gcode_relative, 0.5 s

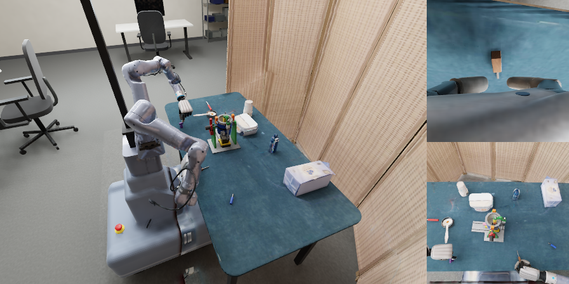R 219 -166 45, 56 14 -82, -19 98 4, 23, tips -8 109 108, -24 131 133, -28 82 82, -48 88 81, -64 89 70. L 224 283 66, -26 -3 -97, 10 -99 0, 25, tips -17 107 106, -2 129 134, 8 89 66, 27 85 67, 45 85 61. Camera 66 -923 873, 24 73 -65, 95 -32 -1

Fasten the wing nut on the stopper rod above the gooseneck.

T1 G91 G1 X-7.0 Y-4.1 Z-8.6 A-1.5 B0.0 C2.0 S30.2
T2 G91 G1 X0.0 Y0.0 Z0.0 A0.0 B0.0 C0.0 S26.2
